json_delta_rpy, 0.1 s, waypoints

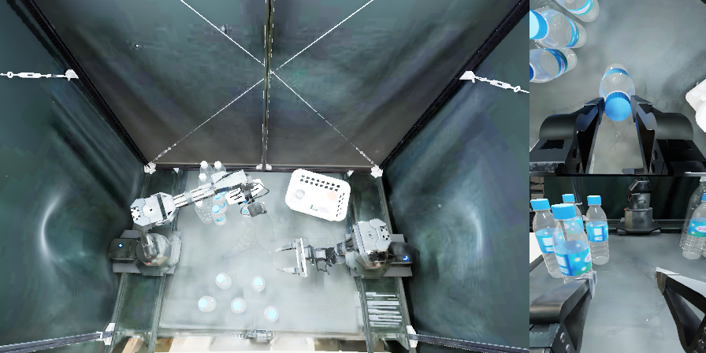R -44 -62 113, -9 100 0, 100 9 2, 62. L 187 76 197, 2 -1 -100, 49 -87 1, 28. Camera -230 13 1252, 45 -1 -90, 1 -100 2

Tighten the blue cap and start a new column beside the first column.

{"right": {"position": {"x": -52.9, "y": -14.3, "z": -5.1}, "rotation": {"roll": -0.4, "pitch": 0.2, "yaw": 4.3}, "grip": 1.00}, "left": {"position": {"x": 56.9, "y": 13.5, "z": -4.6}, "rotation": {"roll": 0.2, "pitch": 0.2, "yaw": 4.6}, "grip": 0.25}}
